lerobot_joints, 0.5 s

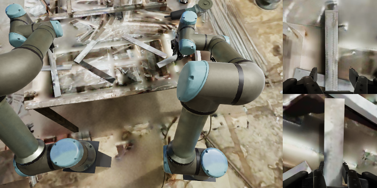R joints 88 -64 98 -125 -90 -123, 613 -185 69, 0 0 -100, -85 -53 0, 36. L joints 105 -63 92 -120 -90 -185, 574 605 90, 0 0 -100, 36 -93 0, 64. Camera -47 -3 1017, 38 2 -92, 6 -100 1
{"right_j1.pos": 88.4, "right_j2.pos": -63.8, "right_j3.pos": 97.9, "right_j4.pos": -124.6, "right_j5.pos": -89.8, "right_j6.pos": -122.8, "right_grip.pos": 41, "left_j1.pos": 105.5, "left_j2.pos": -62.5, "left_j3.pos": 92.4, "left_j4.pos": -120.2, "left_j5.pos": -89.9, "left_j6.pos": -185.0, "left_grip.pos": 74}

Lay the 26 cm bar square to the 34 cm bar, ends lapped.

{"right_j1.pos": 99.5, "right_j2.pos": -63.8, "right_j3.pos": 101.5, "right_j4.pos": -128.2, "right_j5.pos": -89.8, "right_j6.pos": -141.5, "right_grip.pos": 0, "left_j1.pos": 105.6, "left_j2.pos": -62.5, "left_j3.pos": 92.4, "left_j4.pos": -120.3, "left_j5.pos": -89.9, "left_j6.pos": -185.0, "left_grip.pos": 73}
